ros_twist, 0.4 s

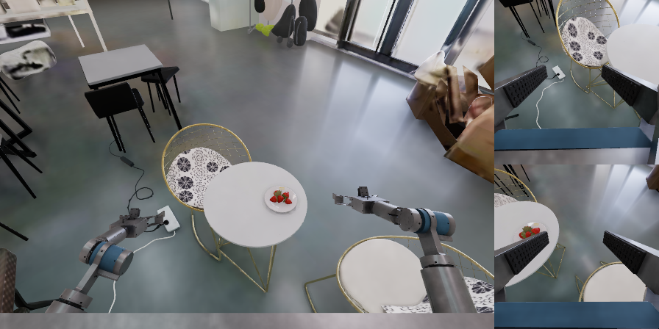R 625 -388 193, 73 2 -68, 2 -100 -1, 92. L 573 381 149, 75 -1 -67, 0 -100 1, 93. Base. Camera 50 -1 940, 71 0 -71, 0 -100 -1

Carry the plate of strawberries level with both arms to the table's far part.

right_twist: {linear: {x: 0.000, y: 0.000, z: 0.000}, angular: {x: 0.00, y: 0.00, z: 0.00}}
right_gripper: {position: 0.092}
left_twist: {linear: {x: 0.000, y: 0.000, z: 0.000}, angular: {x: 0.00, y: 0.00, z: 0.00}}
left_gripper: {position: 0.093}
cmd_vel: {linear: {x: 0.049, y: 0.018}, angular: {z: -0.037}}
